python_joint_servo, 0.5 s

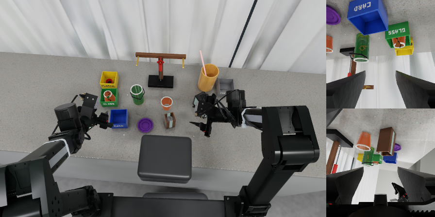R joints 3 106 45 1 -50 -66, 346 -104 147, 27 76 -59, -96 22 -15, 66. L joints 14 80 26 10 23 22, 336 267 181, 73 -21 -65, 28 96 0, 47. Camera -17 17 920, 45 1 -89, 2 -100 0
right.servo_j([0.058, 1.853, 0.790, 0.022, -0.872, -1.148])
right.gripper.move(0.066)
left.servo_j([0.240, 1.402, 0.453, 0.182, 0.394, 0.377])
left.gripper.move(0.047)

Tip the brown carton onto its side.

right.servo_j([0.155, 2.138, 1.195, -0.459, -0.851, -1.477])
left.servo_j([0.240, 1.393, 0.453, 0.185, 0.407, 0.381])
left.gripper.move(0.048)
